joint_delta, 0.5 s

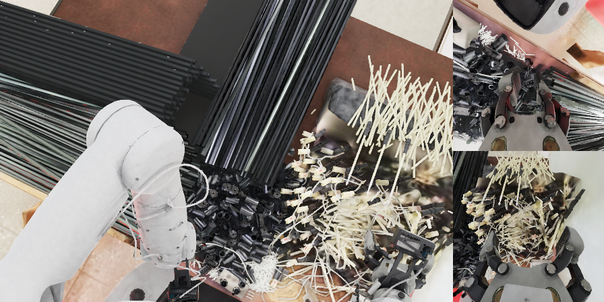R joints -89 -73 90 -126 -75 0 63, 461 -241 248, 81 13 -57, 18 -98 3, 120. L joints 161 92 -109 -119 46 1 -22, 186 144 58, -4 -3 -100, -61 79 0, 24. Camera 224 31 1216, 20 14 -97, 56 -83 0

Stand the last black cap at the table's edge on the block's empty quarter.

L513516507512493513505499
